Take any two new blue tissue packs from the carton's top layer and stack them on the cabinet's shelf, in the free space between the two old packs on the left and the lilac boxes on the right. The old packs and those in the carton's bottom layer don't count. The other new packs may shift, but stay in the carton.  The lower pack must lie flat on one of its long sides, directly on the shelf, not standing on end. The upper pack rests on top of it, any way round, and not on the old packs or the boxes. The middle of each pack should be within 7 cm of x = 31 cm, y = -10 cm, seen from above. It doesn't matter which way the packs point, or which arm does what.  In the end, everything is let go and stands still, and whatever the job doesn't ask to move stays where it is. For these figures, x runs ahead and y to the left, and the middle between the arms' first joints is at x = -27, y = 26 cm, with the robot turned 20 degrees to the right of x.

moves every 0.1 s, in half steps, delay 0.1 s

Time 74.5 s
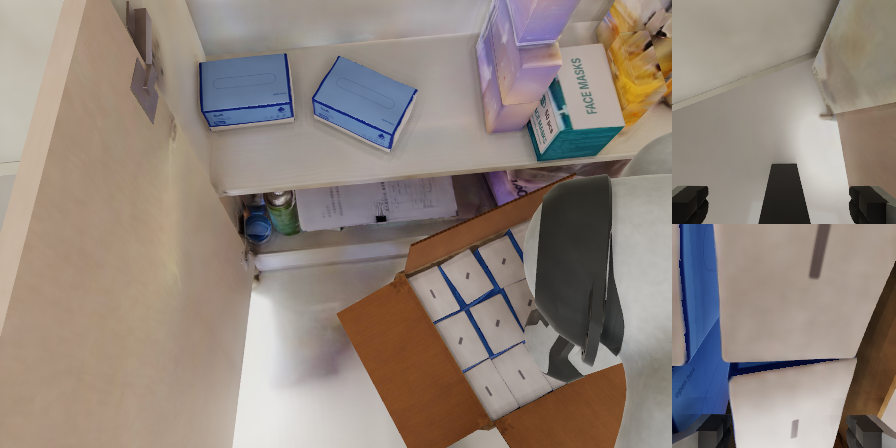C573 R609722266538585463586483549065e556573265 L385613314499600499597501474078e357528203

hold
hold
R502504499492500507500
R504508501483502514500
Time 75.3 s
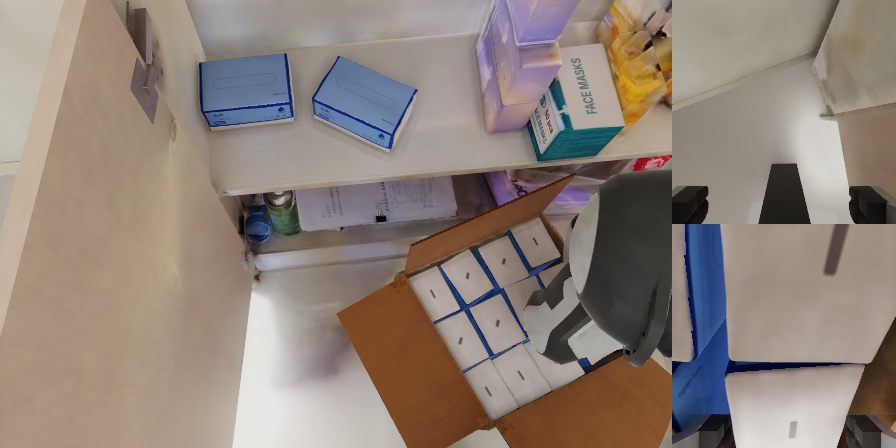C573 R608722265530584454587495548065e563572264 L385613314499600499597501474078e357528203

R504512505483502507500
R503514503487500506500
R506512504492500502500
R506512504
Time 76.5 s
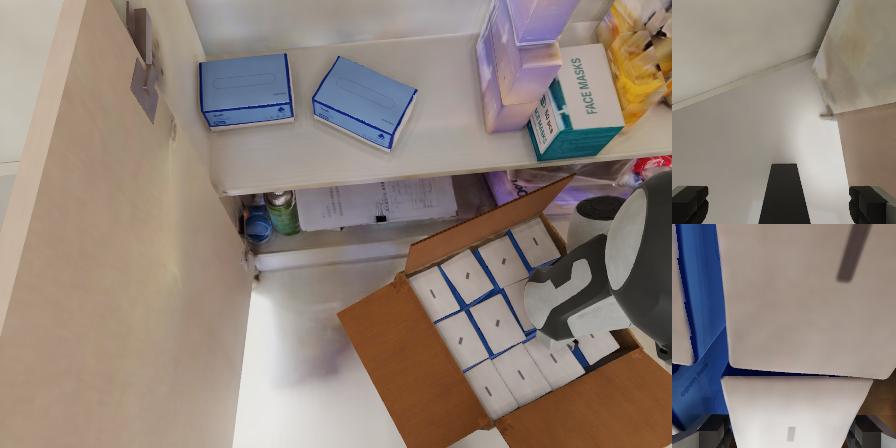C573 R608723265525580446588504548065e568572263 L385613314499600499597501474078e357528203

R506510504
R505508503
R503506503
R503506501
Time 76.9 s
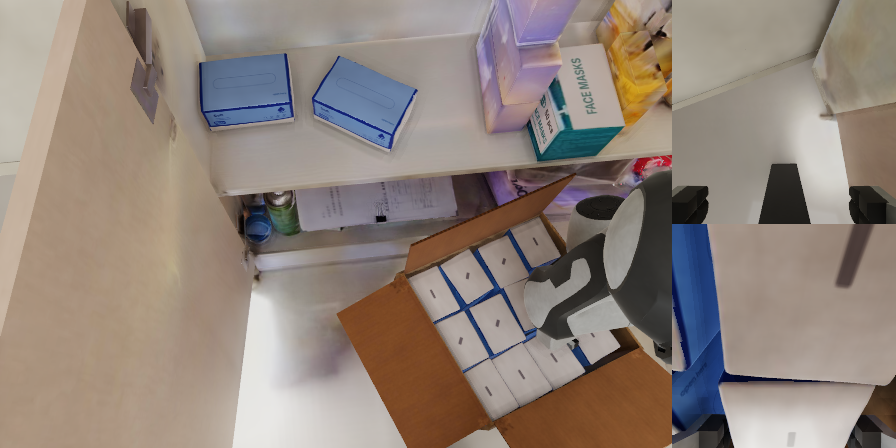C573 R608723265525580446588504548065e569573264 L385613314499600499597501474078e357528203

R503506501
R503504501
R503504501
R502504499
R502504499
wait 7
R500504500500500500495
R500504500500500500495
R500504500500500500493
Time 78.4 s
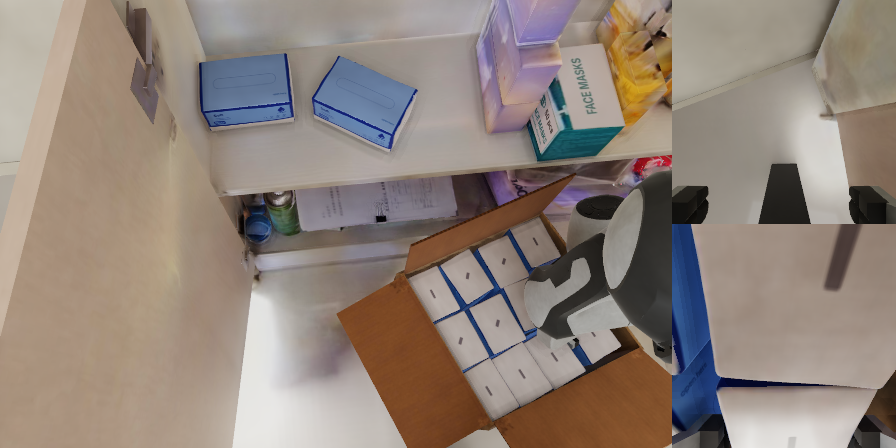C573 R609724265525580446588504548062e569573264 L385613314499600499597501474078e357528203

R500504500502500499493
R500504500502500499493
R500502500502500499493
R501486502502500499495
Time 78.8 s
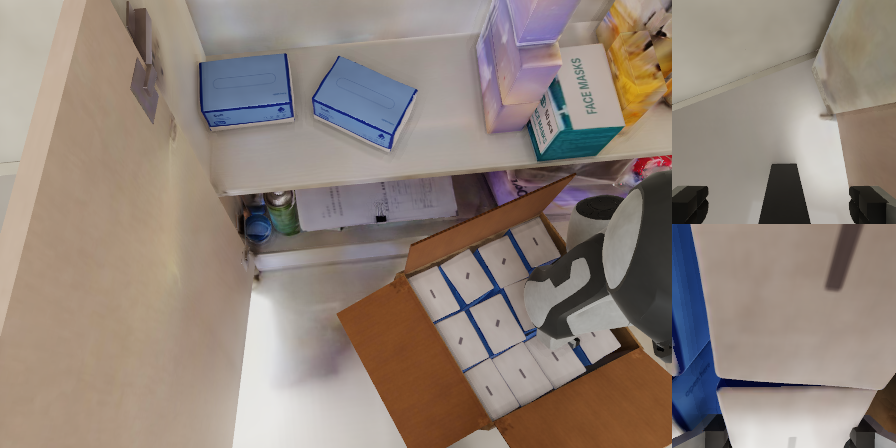C573 R609724265525580446588504548059e569573264 L385613314499600499597501474078e357528203

R501468504502500499495
R501426508502500499506
R499382511
R499338515
R496304514
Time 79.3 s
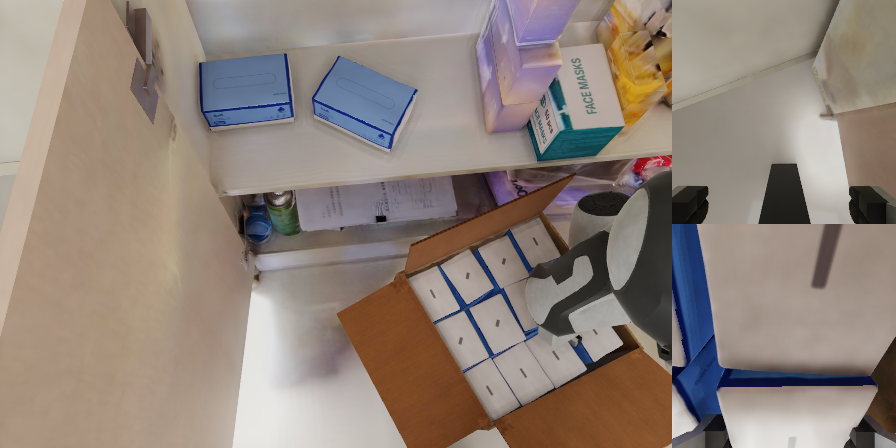C573 R609719267526580446588504547059e568567261 L385613314499600499597501474078e357528203

R495288510
R493288504
R492322494
R494358487
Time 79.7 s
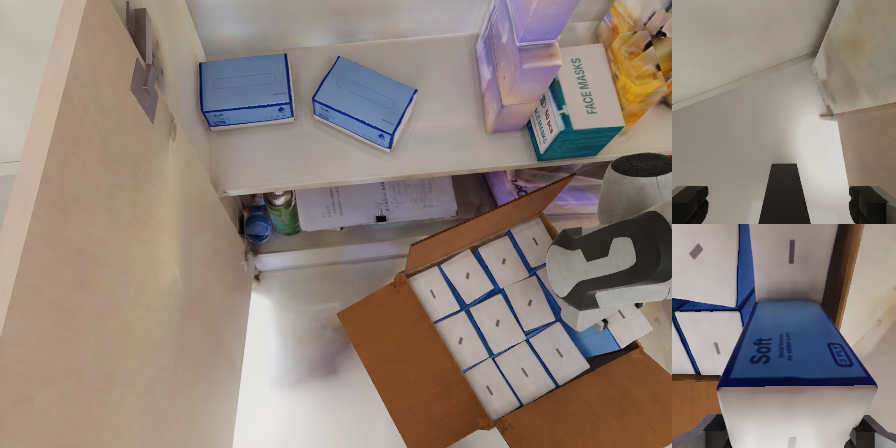C573 R609694271525580446588504547059e567551251 L385613314499600499597501474078e357528203

R494406481
R498442480
R500462479
R502468480
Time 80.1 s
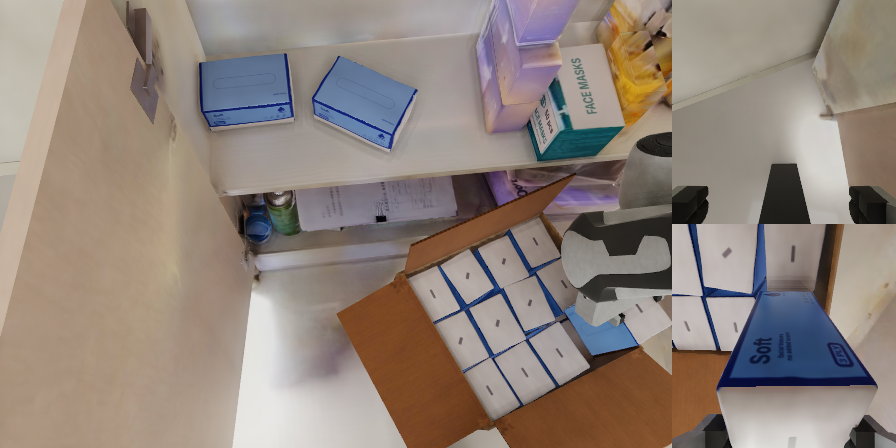C573 R608686271524581447588504547059e565543244 L385613314499600499597501474078e357528203

R503468484
R504468486
R503468489
R499470492
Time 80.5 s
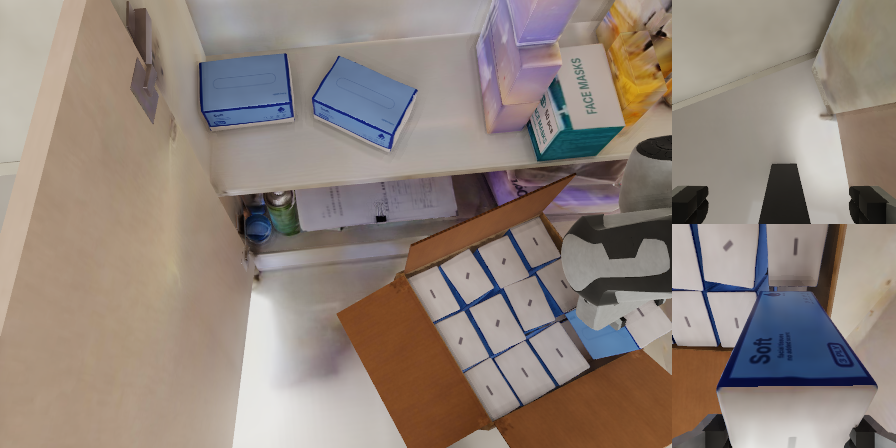C573 R608686270525581446588504547059e565543244 L385613314499600499597501474078e357528203

R501478496
R501486497
R502496499
R503504501
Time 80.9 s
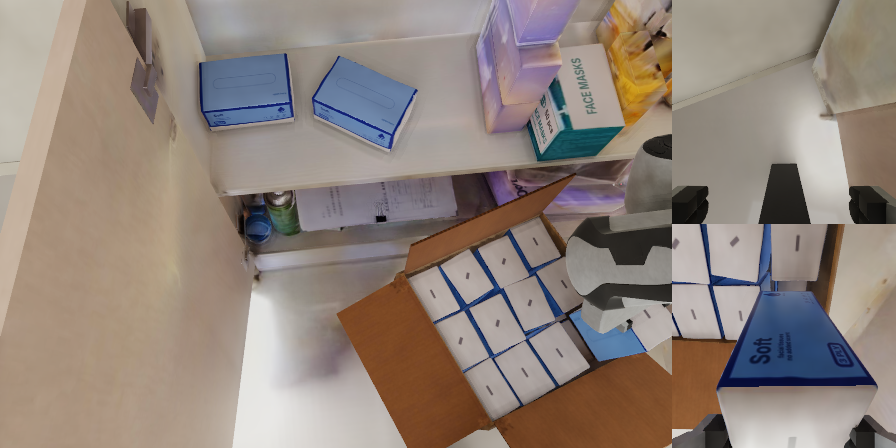C573 R608682269525581447588504548059e564540241 L385613314499600499597501474078e357528203

R503508501
R503508503
R503508503
R503508503
R503508503
R503508503
R503508503
R503508503
R504506505
R504504505
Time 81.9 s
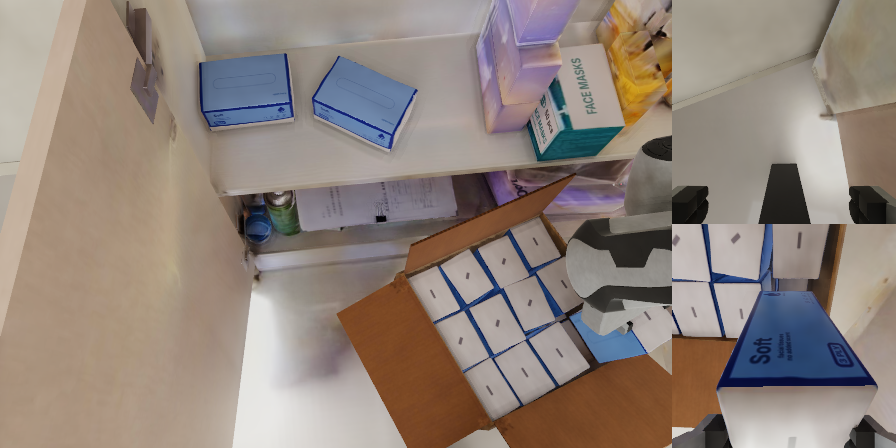C573 R608682269526581447588504548059e564540241 L385613314499600499597501474078e357528203

R502502506
hold
hold
hold
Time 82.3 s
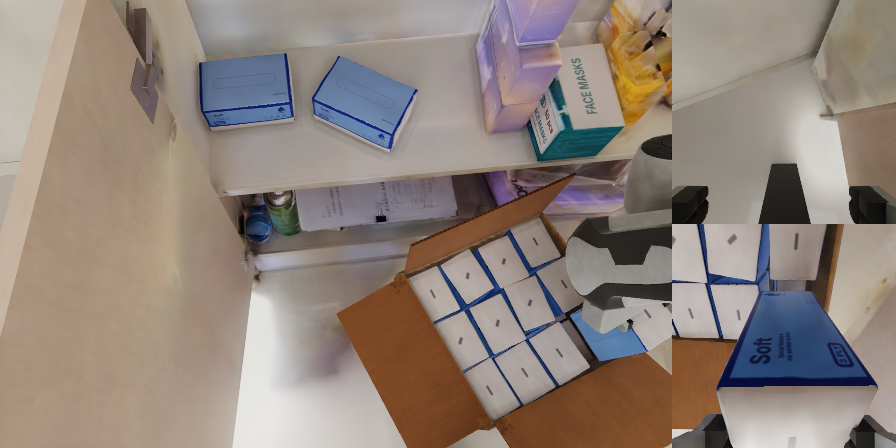C573 R609683269526580447588504548059e564540242 L385613314499600499597501474078e357528203

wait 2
R487488504505504503500
R474476511510506505500
R442444523525510511500
R414412534538516515500
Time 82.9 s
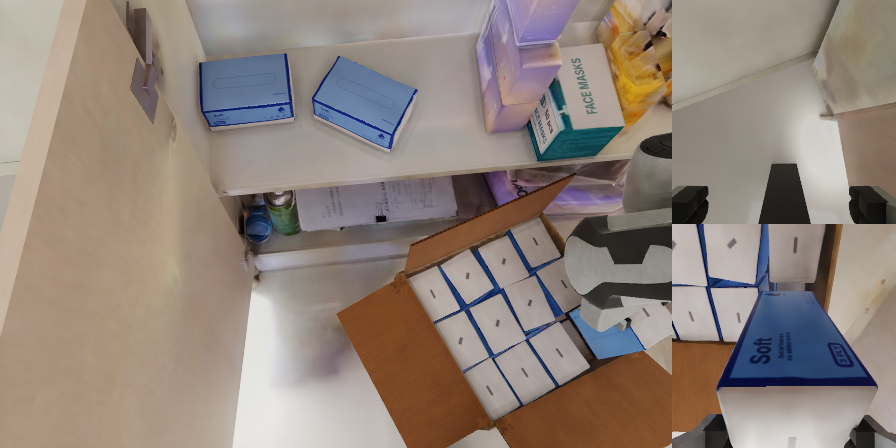C573 R608682271526581448588503547059e564539240 L385613314499600499597501474078e357528203

R386378539550522519500
R369356536558524523500
R361356537560526523500
R359364537560526523500
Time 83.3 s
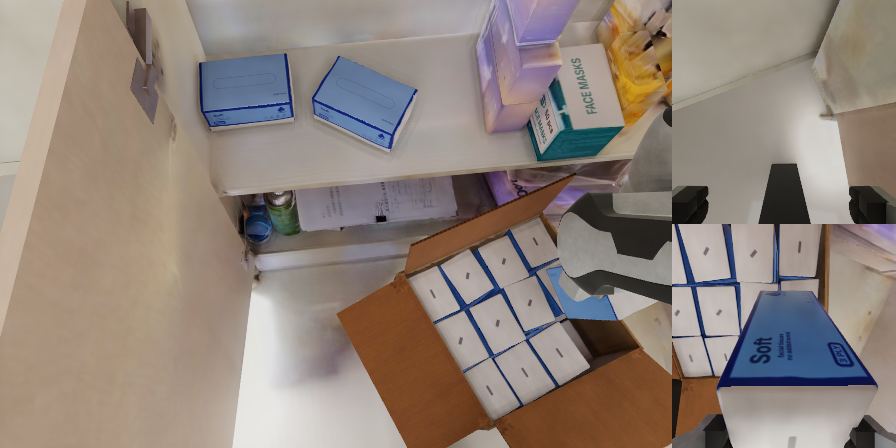C573 R594670281516592465592499539059e561531228 L385613314499600499597501474078e357528203

R357396557557528520500
R354426576554530516500
R353452598551532515500
R353470611549534514500
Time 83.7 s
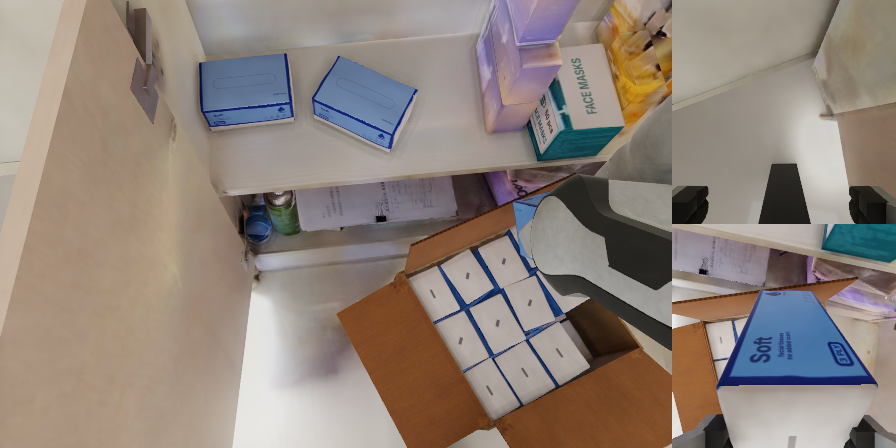C573 R572653295504600496597497523059e556524212 L385613314499600499597501474078e357528203

R366484619550532513500
R381492625550530513500
R407508629552524511500
R429520632553520508500
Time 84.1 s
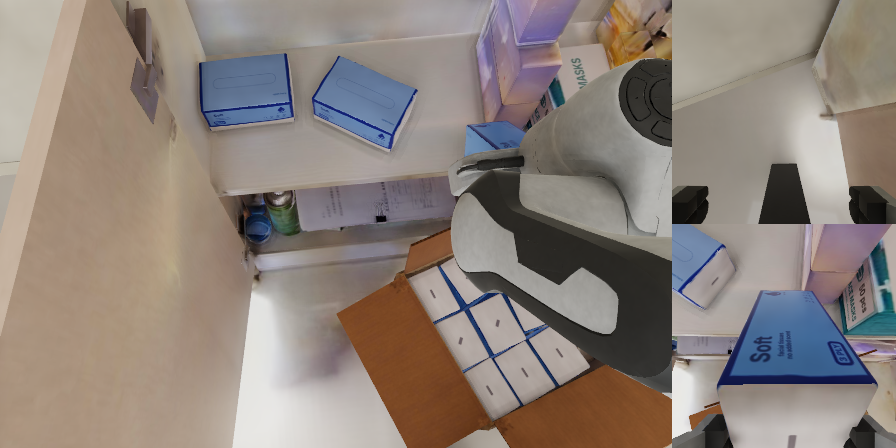C573 R552649313500597524600498508059e552525217 L385613314499600499597501474078e357528203

R448534632552514506500
R461542632550512505500
R474554628543508503500
R484560627538508500500
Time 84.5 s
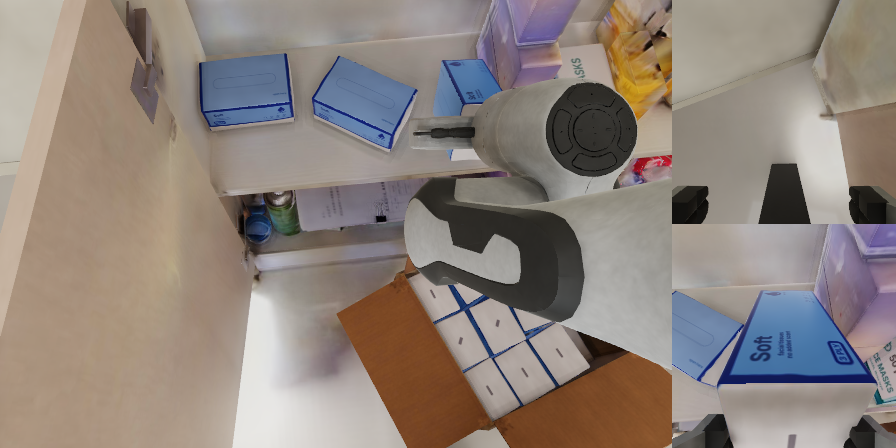C573 R544653331498587549600500503059e549533232 L385613314499600499597501474078e357528203

R492564612529506499500
R495564596523504499500
R501560567516504497500
R501554544512504498500
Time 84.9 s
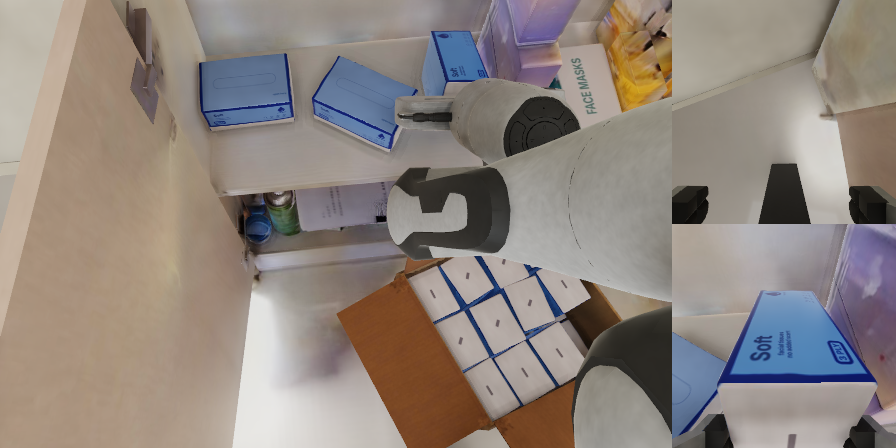C573 R543664344498581558600501502059e546544247 L385613314499600499597501474078e357528203

R504550524508504498500
R504548513
R504552507
R504556505499504498500
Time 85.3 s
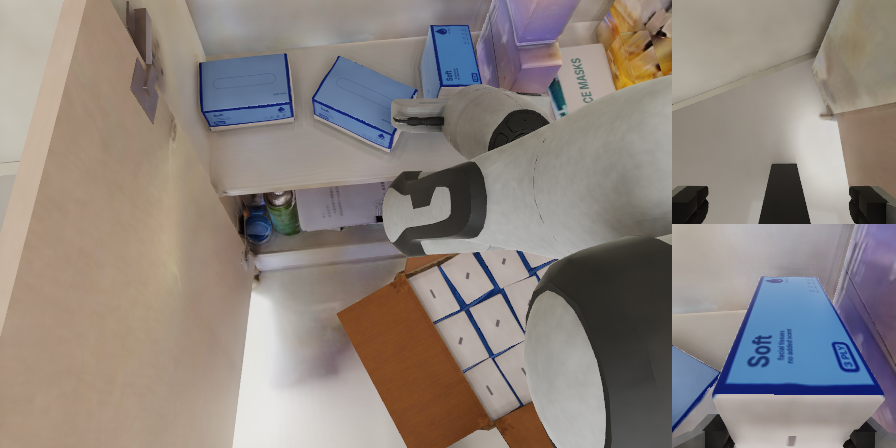C573 R542670346499580560600500502059e546551252 L385613314499600499597501474078e357528203

R503548503
R504540505
R504526505499504498506
R504516507
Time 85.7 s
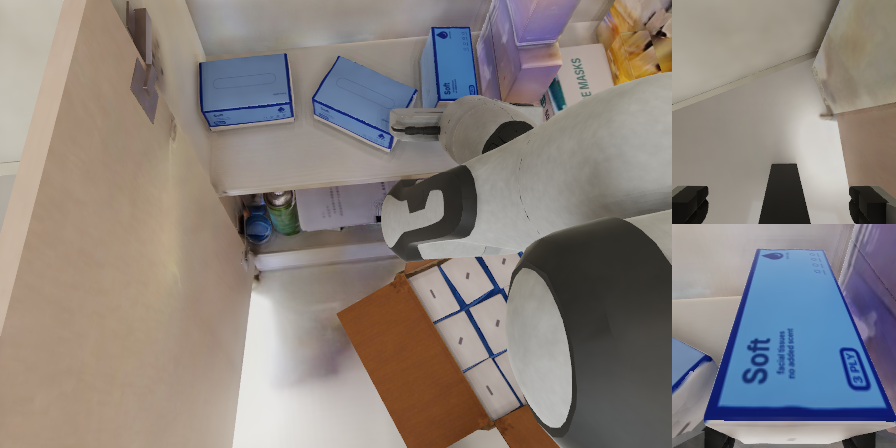C573 R543676346499581559600500502060e545555255 L385613314499600499597501474078e357528203

R504508507
R504506505
R504504505
R504504505
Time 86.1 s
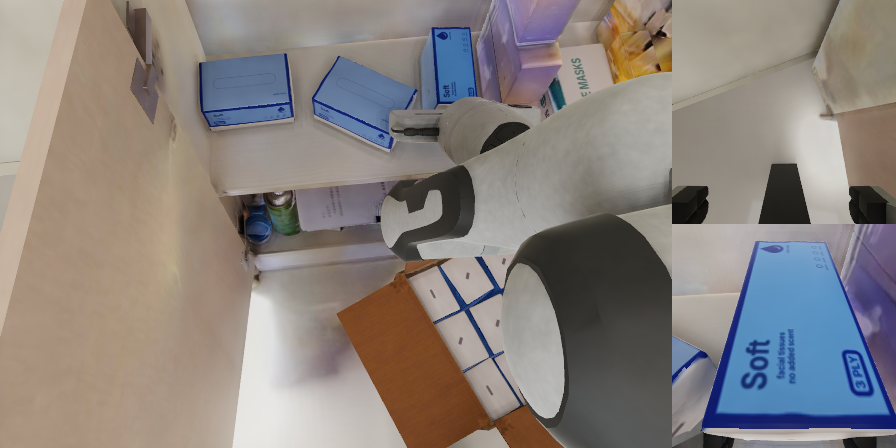C573 R543677346499581559600500501061e545556256 L385613314499600499597501474078e357528203

R504502505
R501502504
hold
hold
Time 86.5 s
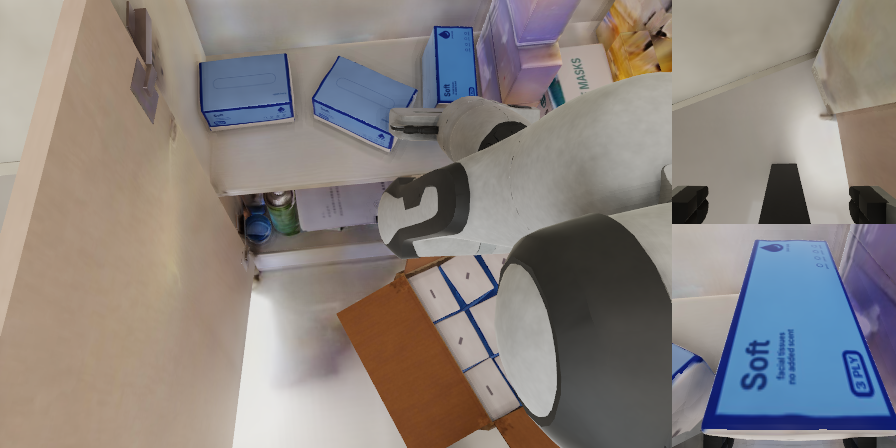C573 R543677346500581559600501499061e544556256 L385613314499600499597501474078e357528203

hold
hold
hold
hold
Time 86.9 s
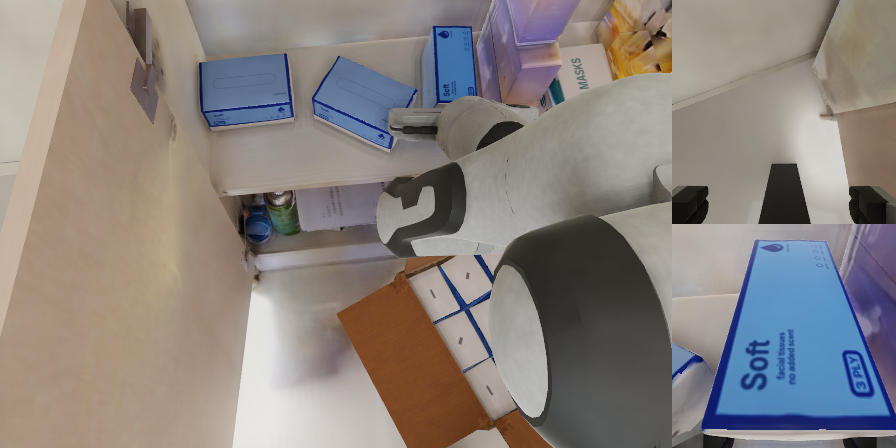C573 R543678347500581559600500500061e544557256 L385613314499600499597501474078e357528203

hold
R502500499500500500514
R502500499500500500513
R502500499500500500509
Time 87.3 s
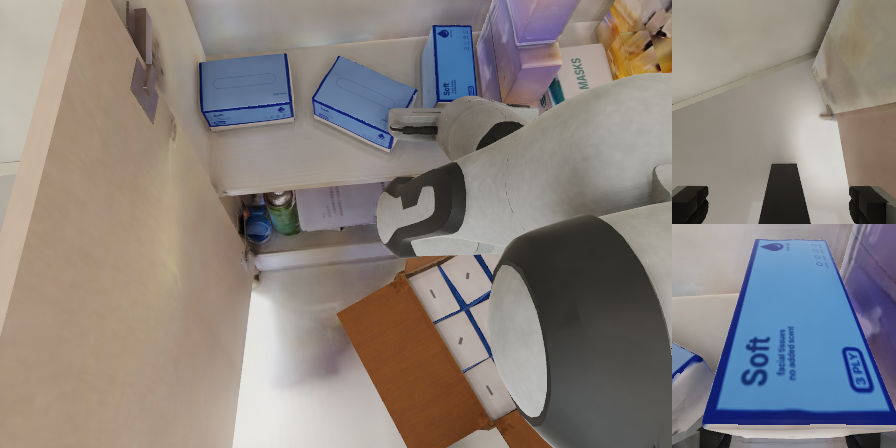C573 R543678347500581559600499500074e544557256 L385613314499600499597501474078e357528203

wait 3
R502492487
R502488474
R505474444
R507460412
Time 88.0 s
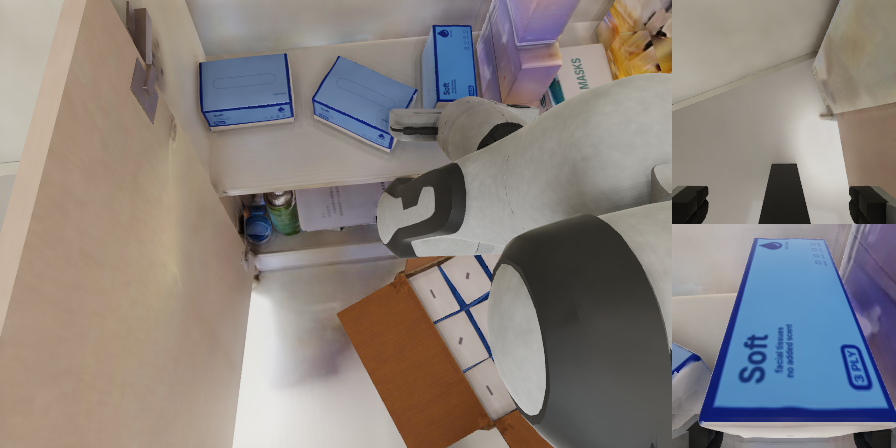C573 R543678346501580560600499500074e544556256 L385613314499600499597501474078e357528203

R510450400
R509442398
R505446423
R502454447
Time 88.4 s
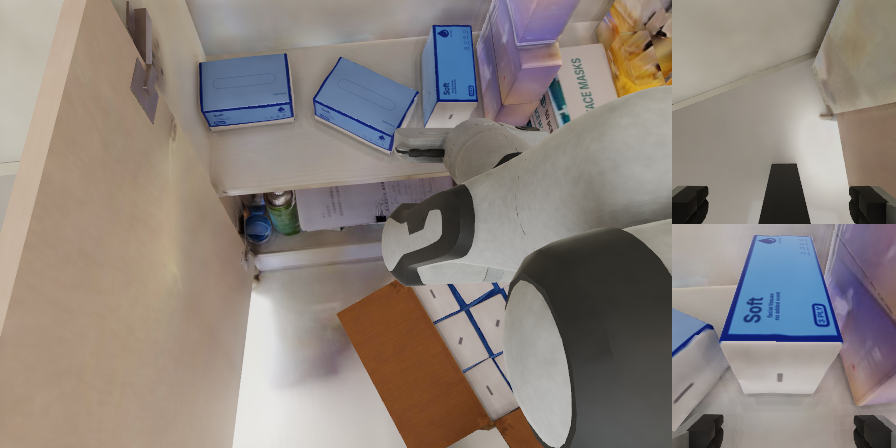C573 R545675337501580560600499500074e544552253 L385613314499600499597501474078e357528203

R499466465
R498476475
R498482480
R498482480
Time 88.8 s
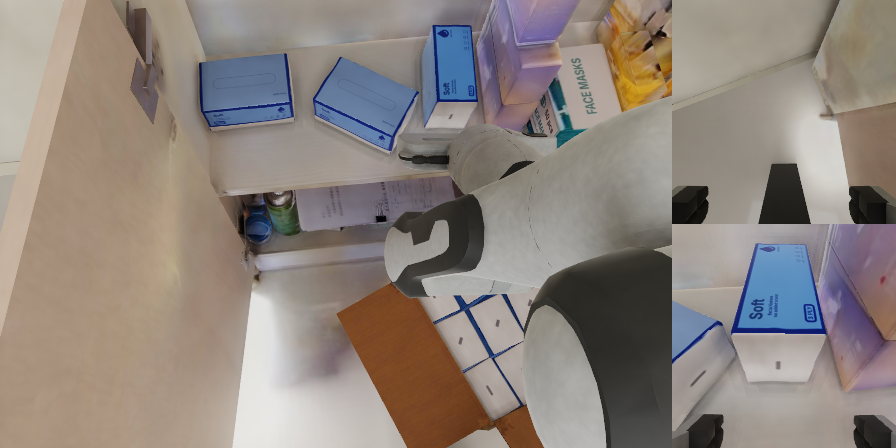C573 R545672334501580560600499500074e545549250 L385613314499600499597501474078e357528203

R496482482
R498484486
R497490490
R496496495
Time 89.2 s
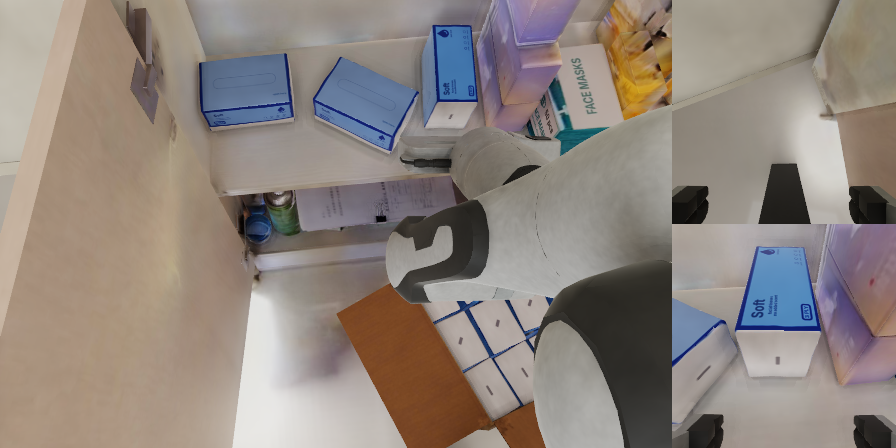C573 R545670332501580560600499499074e545547249 L385613314499600499597501474078e357528203

R496502499
R497506503
R497506505
R499504504
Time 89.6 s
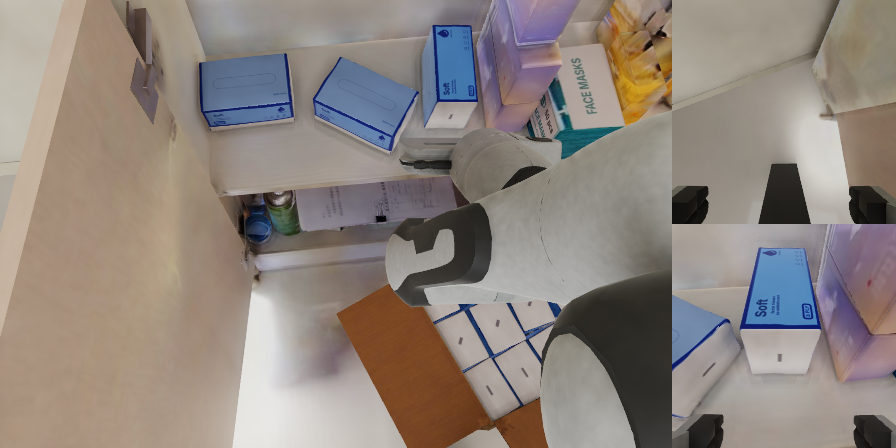C573 R544669331501581559600499500074e545546248 L385613314499600499597501474078e357528203

R500504506
R502504506
R502504506
R502504506
R500504506
R498504507
R497504505
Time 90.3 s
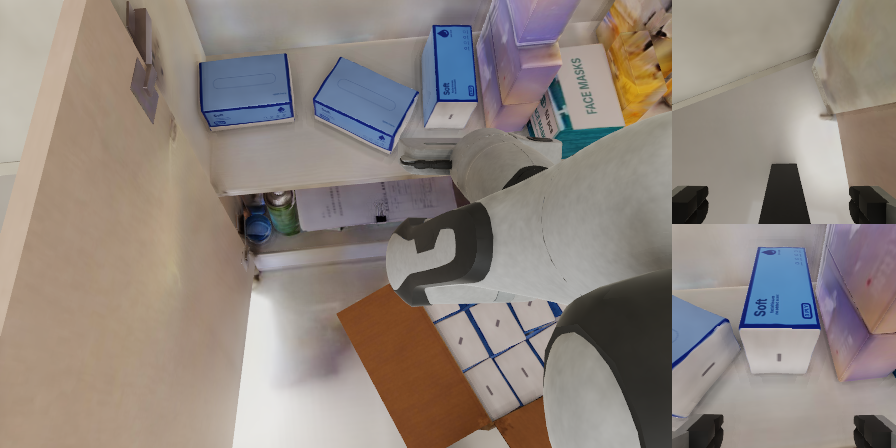C573 R545669331501581559600500500074e545546248 L385613314499600499597501474078e357528203

R499504504
R501504491496498499460
R506504479489498499460
R514498451475498500460
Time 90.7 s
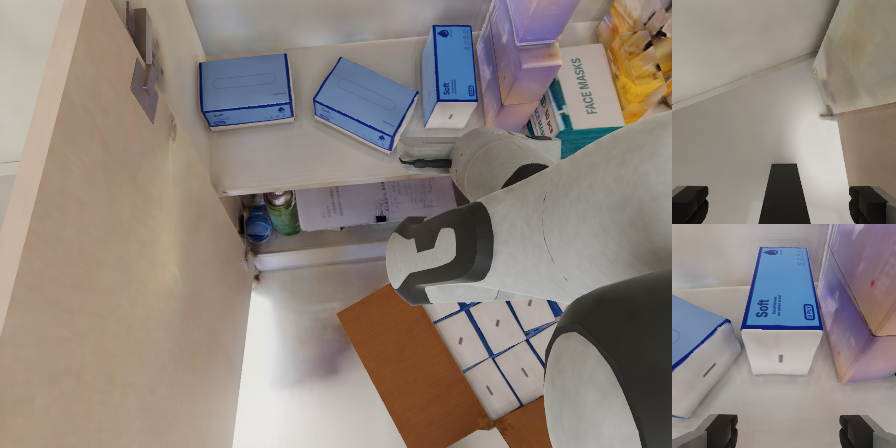C573 R544670331500581558600499500047e546545248 L385613314499600499597501474078e357528203

R520490426462498500470
R528476397451496499492
R533464374445494499500
R547466361444488497506
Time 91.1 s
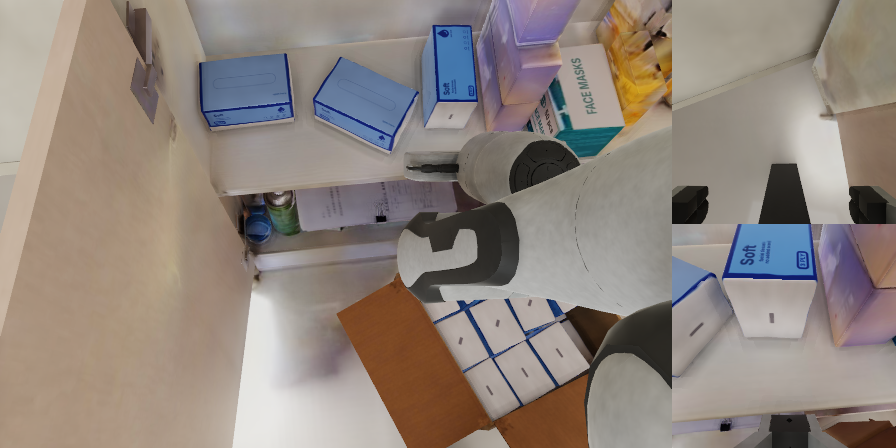C573 R547674324500591541600499502000e549542244 L385613314499600499597501474078e357528203

R561476356444484495506
R578494357447476492506
R588512362448472489506
R592524367448470489506
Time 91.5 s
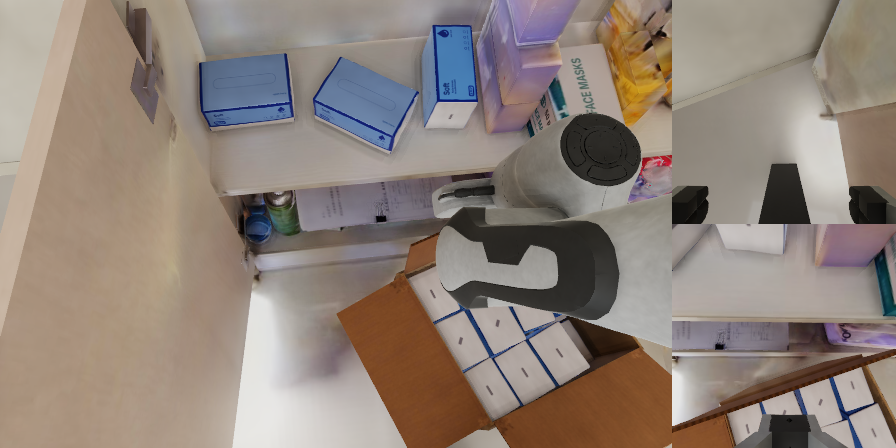C573 R559673303501600508599498515000e557533233 L385613314499600499597501474078e357528203

R591530372448470489506
R593536378449470491506
R592540380451470493506
R589562385453472498506
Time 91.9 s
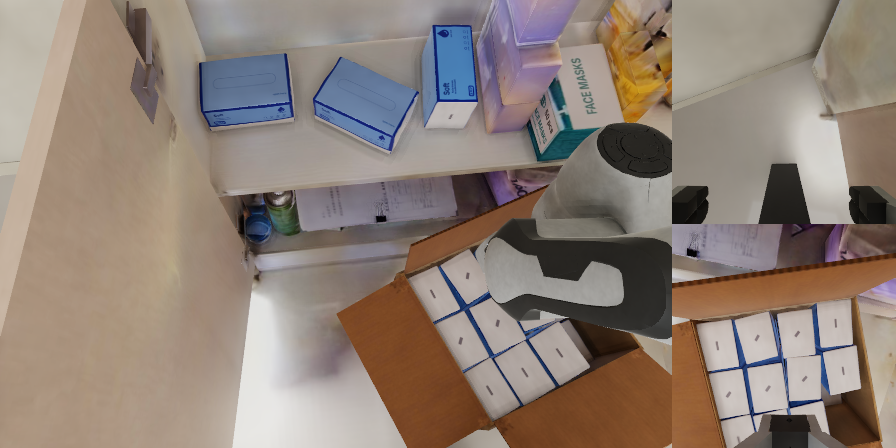C573 R573678287507598483596499529000e561533231 L385613314499600499597501474078e357528203

R586584388453474503506
R581608394454478508506
R582626402456480512506
R571634420462484512506
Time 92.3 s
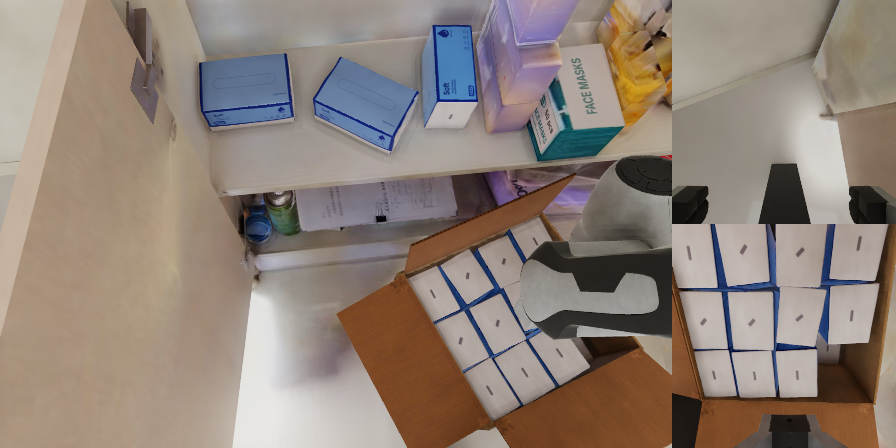C573 R586688270509592462590509542000e566538237 L385613314499600499597501474078e357528203

R559638437467486509506
R540632460478490505506
R522622476486494502506
R510602491494496500506
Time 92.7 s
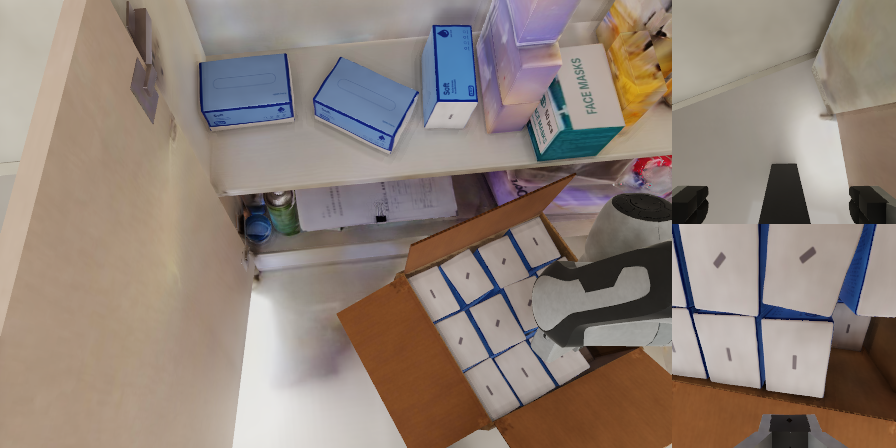C573 R594706259506585448587521545000e574552250 L385613314499600499597501474078e357528203

R508582498497498499506
R506560500501498497506
R507542502501500496506
R507528502503500495506
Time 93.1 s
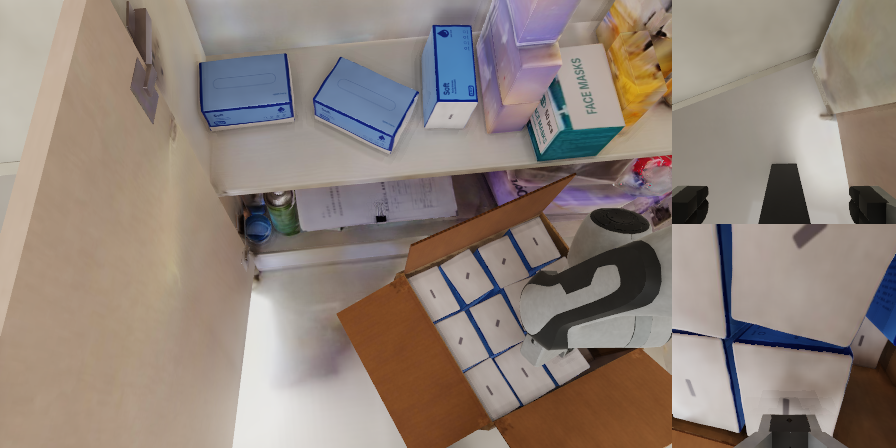C573 R594719258506584446586523546000e577564257 L385613314499600499597501474078e357528203

R507518502503500495506
R507512502503500495506
R504512501503500495506
R504512501503502495506
R504512499503502495506
R504512499501502496506
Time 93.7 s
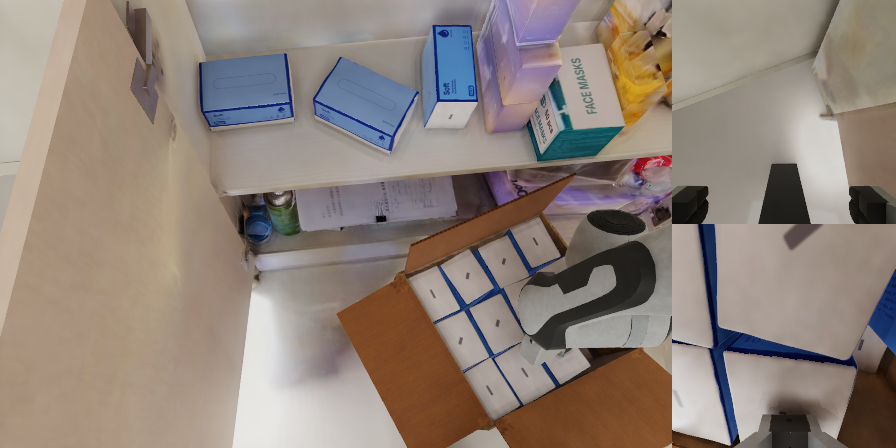C573 R595721258506584446586523546000e577565258 L385613314499600499597501474078e357528203

R504510499501502496506
R502510499501500496506
R499508498501500496506
R499508498499500498506
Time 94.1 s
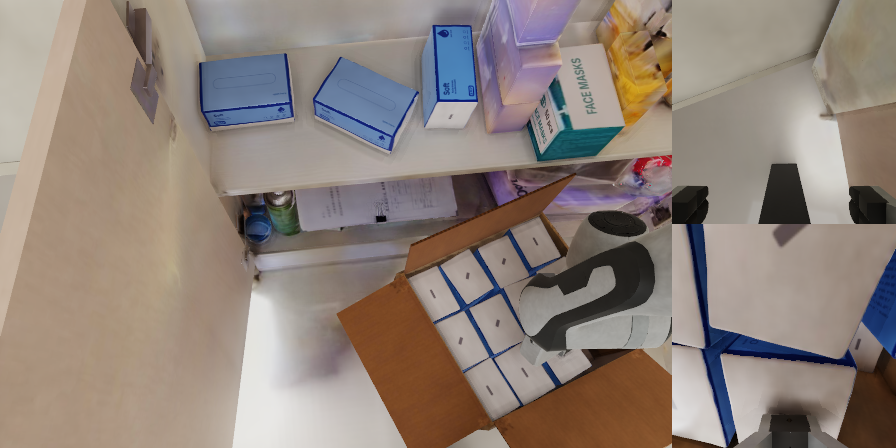C573 R595721258507584447586522546000e577566258 L385613314499600499597501474078e357528203

R499508498499500498506
R499508498499500498506
R499508498499500498506
R499508498499500498506
R499508498499500498506
R499508498500500500506
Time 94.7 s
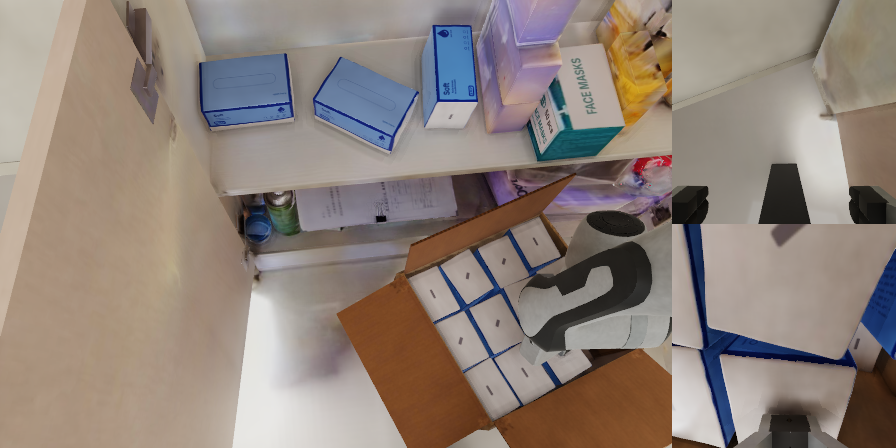C573 R595721258507584447586521546000e576566258 L385613314499600499597501474078e357528203

R499508498500500500506
R502504499500500500540
R506502498500500500540
R506504498501500497528
